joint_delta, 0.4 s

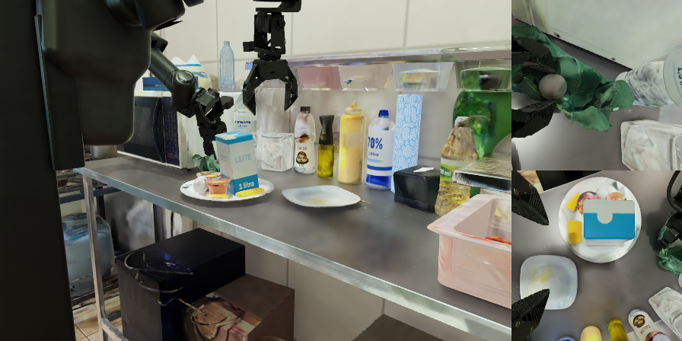R joints -118 -49 104 -121 -101 75 -3, 392 -155 233, 17 12 -98, 93 -34 12, 95. L joints -96 36 -128 -111 143 -18 68, 481 180 55, 42 26 -87, 30 -95 -14, 42. Camera -396 -883 327, 69 69 -22, 71 -71 0

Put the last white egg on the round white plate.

L478513505479510512516490
